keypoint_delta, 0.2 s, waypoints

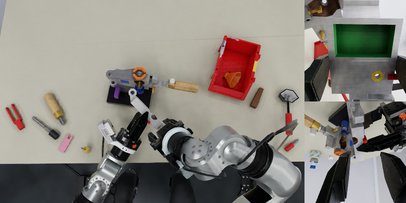R 14 602 98, -36 83 42, -77 -1 -64, 38. L -21 678 149, 52 -25 81, 9 -93 -34, 76. Camera 823, 0 97 26, 100 0 0

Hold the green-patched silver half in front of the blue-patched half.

R494512498514489515525506519 L500500500499513505501487495
